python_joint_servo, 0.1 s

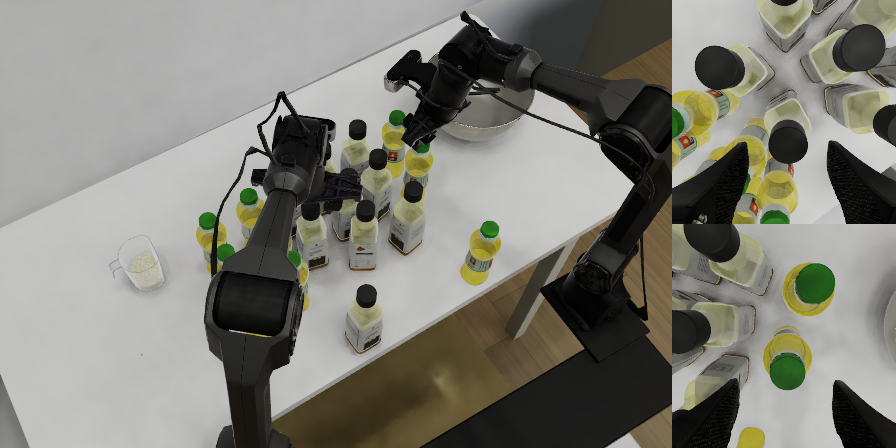R joints 21 93 -74 0 66 2, 330 -185 200, 21 7 -97, 33 -94 1, 57. L joints -40 102 -87 0 67 -1, 306 47 191, 15 -12 -98, -64 -77 0, 58. Camera -248 323 1150, 45 -26 -86, -50 -87 0
right.servo_j([0.366, 1.616, -1.299, -0.006, 1.149, 0.034])
right.gripper.move(0.057)
left.servo_j([-0.694, 1.787, -1.511, 0.000, 1.169, -0.026])
left.gripper.move(0.058)

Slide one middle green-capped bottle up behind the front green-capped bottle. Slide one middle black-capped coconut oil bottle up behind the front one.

right.servo_j([0.359, 1.622, -1.311, 0.001, 1.149, 0.029])
right.gripper.move(0.058)
left.servo_j([-0.687, 1.782, -1.529, -0.007, 1.171, -0.014])
